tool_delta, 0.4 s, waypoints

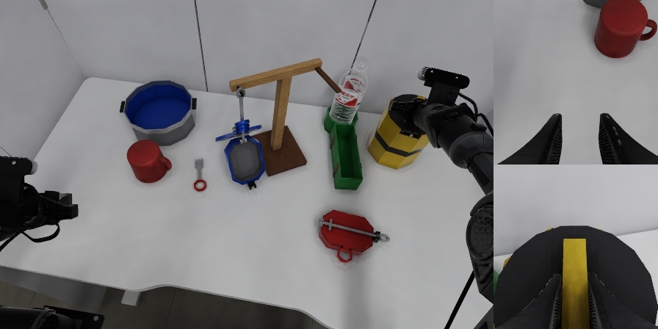R 396 546 490, 27 63 73, 94 0 -35, 16. L -341 515 249, 3 79 61, 100 0 -5, 26. Camera 716, 0 85 53, 100 0 0

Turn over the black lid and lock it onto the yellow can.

R499499500485499512495 L500500500500500500501
